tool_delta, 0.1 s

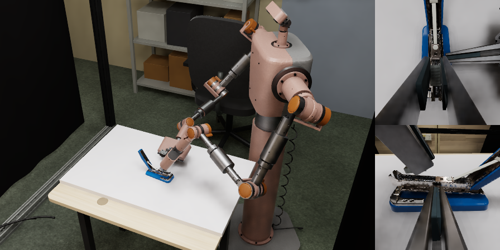R -115 1269 1490, -43 34 -84, -89 -1 45, 0. L -112 1234 1455, -46 85 25, 48 0 88, 11. Camera 1294, 0 56 83, 100 0 0

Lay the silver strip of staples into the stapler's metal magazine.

R498501499500498500500 L500499502500500500496
